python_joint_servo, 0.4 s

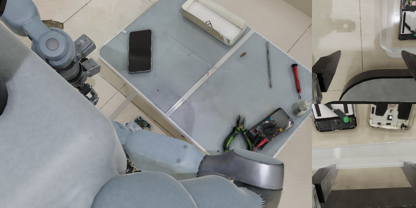R joints -19 68 -89 104 131 17 65, 96 -17 65, -7 1 -100, -3 -100 -1, 84. L joints -4 -30 92 -135 -127 0 -66, 177 181 222, 5 0 -100, -3 -100 0, 83. Camera 33 -239 1126, 28 24 -93, 66 -75 0
right.servo_j([-0.328, 1.195, -1.560, 1.822, 2.284, 0.293, 1.136])
right.gripper.move(0.084)
left.servo_j([-0.076, -0.523, 1.603, -2.357, -2.219, -0.001, -1.151])
left.gripper.move(0.083)

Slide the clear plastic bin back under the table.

right.servo_j([-0.294, 1.214, -1.600, 1.817, 2.144, 0.394, 1.173])
left.gripper.move(0.085)
